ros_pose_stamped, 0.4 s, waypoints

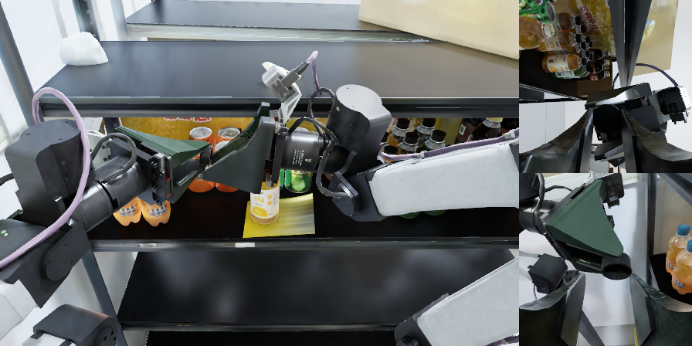R 196 61 560, 3 99 12, 98 0 -19, 47. L 208 87 569, 85 -52 -3, -5 -13 99, 28. Camera -243 1 862, 81 -1 -59, -1 -100 0
right_pose: {position: {x: 0.1960, y: 0.0609, z: 0.5605}, orientation: {x: -0.517, y: -0.413, z: -0.485, w: 0.572}}
right_gripper: {position: 0.0471}
left_pose: {position: {x: 0.2080, y: 0.0873, z: 0.5689}, orientation: {x: 0.648, y: 0.307, z: 0.382, w: 0.583}}
left_gripper: {position: 0.0278}

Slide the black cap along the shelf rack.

right_pose: {position: {x: 0.2058, y: 0.0657, z: 0.5695}, orientation: {x: -0.518, y: -0.407, z: -0.501, w: 0.562}}
left_pose: {position: {x: 0.2078, y: 0.0870, z: 0.5660}, orientation: {x: 0.650, y: 0.309, z: 0.381, w: 0.581}}
left_gripper: {position: 0.0000}
